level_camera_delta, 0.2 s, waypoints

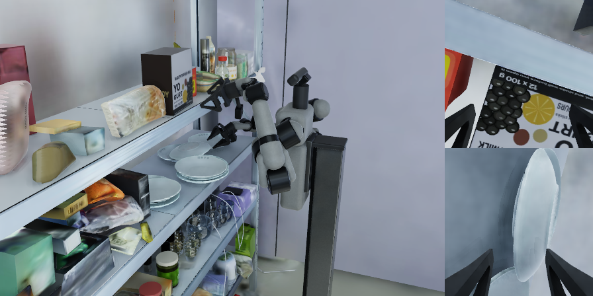R -51 715 2034, -80 52 -30, -51 -85 -12, 49. L -56 381 1566, -86 36 36, -24 32 -91, 89. Camera 779, 0 34 94, 100 0 0

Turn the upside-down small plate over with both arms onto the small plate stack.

R500500500500500500499
